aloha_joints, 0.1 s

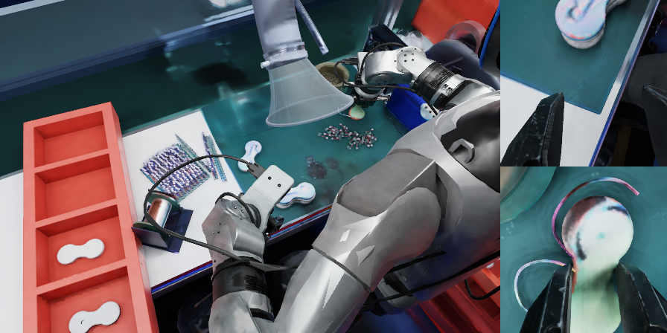R joints -40 -16 10 27 85 45 -70, 331 -162 12, 28 -18 -94, -51 -86 1, 22. L joints 34 66 8 -33 -16 18 -48, 143 180 63, 25 -54 -81, -92 -39 -2, 40. Camera -83 324 642, 49 -23 -84, -43 -91 0
[0.599, 1.157, 0.148, -0.581, -0.272, 0.323, -0.835, 0.49, -0.692, -0.287, 0.169, 0.474, 1.488, 0.789, -1.226, 0.27]

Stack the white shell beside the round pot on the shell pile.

[0.752, 1.068, 0.337, -0.486, -0.320, 0.167, -0.861, 0.50, -0.692, -0.287, 0.169, 0.474, 1.489, 0.789, -1.226, 0.00]
